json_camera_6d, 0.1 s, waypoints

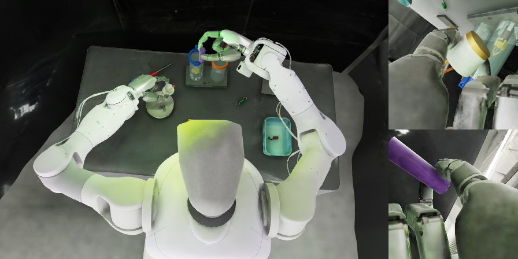R 24 -249 960, -92 36 16, 31 91 -27, 16, tips -44 -82 196, -43 -106 196, -25 -78 96, -5 -81 91, 14 -87 81. L -118 -161 1237, 65 17 74, 1 -98 21, 38, tips -48 72 197, -48 120 198, -26 76 99, -5 79 94, 13 84 83. Camera 1285, 1 -29 -96
{"right": {"position": [0.024, -0.249, 0.960], "rotation": [0.243, 0.197, 0.950, 0.306, 0.914, -0.268], "gripper": 0.016, "thumb": [-0.044, -0.082, 0.196], "index": [-0.043, -0.106, 0.196], "middle": [-0.025, -0.078, 0.096], "ring": [-0.005, -0.081, 0.091], "little": [0.014, -0.087, 0.081]}, "left": {"position": [-0.118, -0.161, 1.237], "rotation": [-0.757, 0.134, 0.639, 0.007, -0.977, 0.212], "gripper": 0.038, "thumb": [-0.048, 0.072, 0.197], "index": [-0.048, 0.120, 0.198], "middle": [-0.026, 0.076, 0.099], "ring": [-0.005, 0.079, 0.094], "little": [0.013, 0.084, 0.083]}}

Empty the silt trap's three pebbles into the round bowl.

{"right": {"position": [0.023, -0.249, 0.961], "rotation": [0.242, 0.197, 0.950, 0.306, 0.914, -0.268], "gripper": 0.000, "thumb": [-0.044, -0.082, 0.196], "index": [-0.043, -0.106, 0.196], "middle": [-0.025, -0.078, 0.096], "ring": [-0.005, -0.081, 0.091], "little": [0.014, -0.087, 0.081]}, "left": {"position": [-0.088, -0.173, 1.222], "rotation": [-0.636, 0.206, 0.744, -0.047, -0.972, 0.229], "gripper": 0.000, "thumb": [-0.048, 0.072, 0.197], "index": [-0.048, 0.120, 0.198], "middle": [-0.026, 0.076, 0.099], "ring": [-0.005, 0.079, 0.094], "little": [0.013, 0.084, 0.083]}}
